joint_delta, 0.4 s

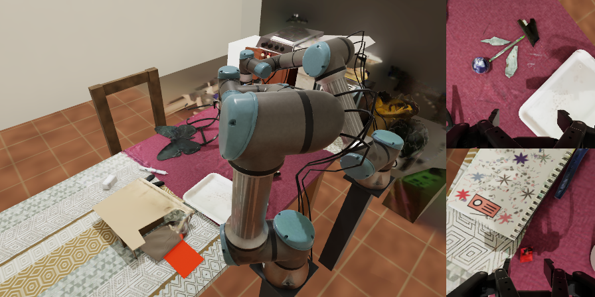R joints 83 -49 74 -116 -90 -38, 747 -269 58, 0 0 -100, -51 86 0, 54. L joints 53 -94 115 -111 -90 -90, 430 155 184, -1 0 -100, -81 59 1, 88. Camera -199 759 875, 57 -52 -63, -67 -74 0

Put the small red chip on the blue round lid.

L522485479535500522500
